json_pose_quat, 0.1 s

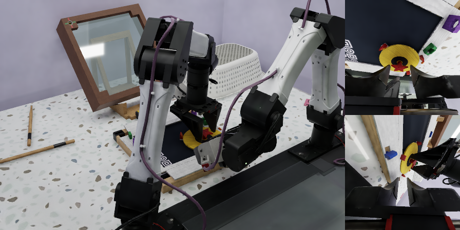R 105 -34 61, 80 2 -60, 60 1 80, 26. L 196 -31 54, 4 2 -100, 27 -96 -1, 61. Camera -515 570 654, 71 -49 -51, -57 -82 0
{"right": {"position": [0.105, -0.034, 0.061], "rotation": [0.313, 0.628, 0.636, 0.322], "gripper": 0.026}, "left": {"position": [0.196, -0.031, 0.054], "rotation": [0.007, -0.991, -0.135, -0.020], "gripper": 0.061}}

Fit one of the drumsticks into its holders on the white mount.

{"left": {"position": [0.193, -0.026, 0.063], "rotation": [0.013, -0.991, -0.133, -0.017], "gripper": 0.062}}
